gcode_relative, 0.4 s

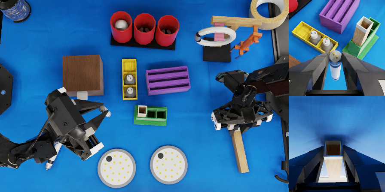R -120 -275 12, -50 -8 -86, 15 -99 0, 21. L -72 94 171, 47 -67 -57, -82 -57 0, 14. Camera -145 21 757, 17 -4 -98, -1 -100 4

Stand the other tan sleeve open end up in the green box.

T1 G91 G1 X14.0 Y14.0 Z39.1 A4.7 B-5.3 C2.8 S16.5
T2 G91 G1 X0.0 Y0.0 Z0.0 A0.0 B0.0 C0.0 S0.0
